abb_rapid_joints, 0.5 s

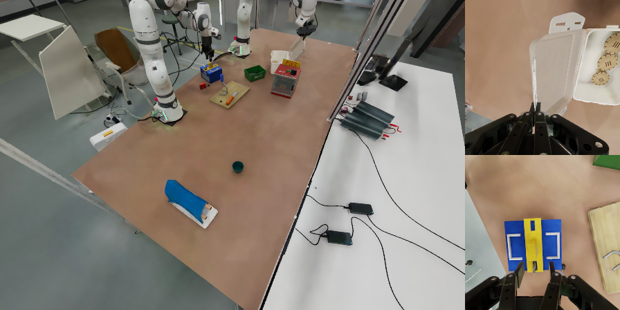R joints 51 6 41 -130 -4 135 26, -28 0 169, 1 -1 -100, 94 -34 1, 45. L joints 21 9 -38 -115 33 110 33, 556 492 256, 0 43 -90, -90 -39 -19, 3. Camera 882 -1151 891, -31 49 -81, 86 51 -2
T_ROB_R: MoveAbsJ [51.3,6.2,41.3,-130.1,-4.3,134.7,26.0], vmax, fine, tool0;
T_ROB_R: g_MoveTo 45.0;
T_ROB_L: MoveAbsJ [20.5,8.7,-38.0,-114.6,33.2,109.6,33.4], vmax, fine, tool0;
T_ROB_L: g_MoveTo 3.4;

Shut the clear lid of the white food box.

T_ROB_R: MoveAbsJ [50.1,-2.8,41.6,-140.4,5.2,137.8,20.6], vmax, fine, tool0;
T_ROB_R: g_MoveTo 45.4;
T_ROB_L: MoveAbsJ [20.0,-5.3,-39.8,-126.7,28.3,114.9,30.8], vmax, fine, tool0;
T_ROB_L: g_MoveTo 0.3;
